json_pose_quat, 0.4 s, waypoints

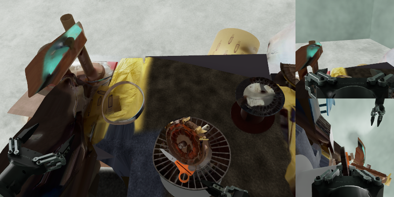R 366 -32 163, 43 90 0, 17 -8 98, 16. L 421 326 373, 92 -26 -29, -27 -96 0, 104. Camera 159 -2 925, 53 17 -83, 9 -99 -14
{"right": {"position": [0.366, -0.032, 0.163], "rotation": [0.090, 0.223, 0.672, 0.701], "gripper": 0.016}, "left": {"position": [0.421, 0.326, 0.373], "rotation": [0.080, 0.795, -0.110, 0.591], "gripper": 0.104}}

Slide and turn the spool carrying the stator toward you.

{"right": {"position": [0.390, -0.058, 0.163], "rotation": [0.032, 0.153, 0.690, 0.707], "gripper": 0.000}}
